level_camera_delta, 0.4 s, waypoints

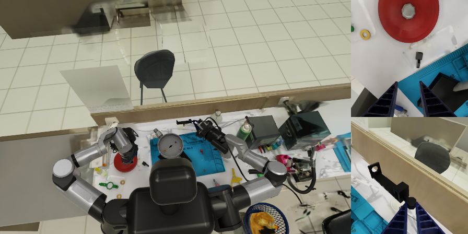R 96 1104 608, -61 32 73, 68 -27 69, 14. L -278 1150 384, 0 100 0, 40 0 92, 36. Camera 1323, -2 86 51, 100 2 0

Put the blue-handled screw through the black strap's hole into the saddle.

R508501496500500500486 L500500500500499500501
